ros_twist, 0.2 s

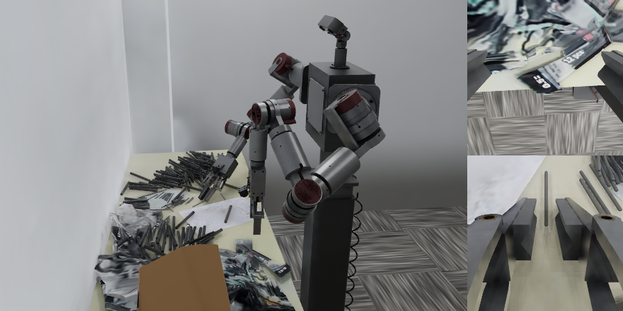R 445 -86 19, 57 56 -61, 71 -71 1, 16. L 319 451 166, 1 -4 -100, -4 -100 3, 82. Camera 516 1714 856, -10 -93 -34, -99 11 0

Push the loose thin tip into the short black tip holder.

right_twist: {linear: {x: 0.000, y: -0.002, z: -0.009}, angular: {x: 0.00, y: 0.00, z: 0.00}}
right_gripper: {position: 0.015}
left_twist: {linear: {x: 0.000, y: 0.000, z: 0.000}, angular: {x: 0.00, y: 0.00, z: 0.00}}
left_gripper: {position: 0.082}
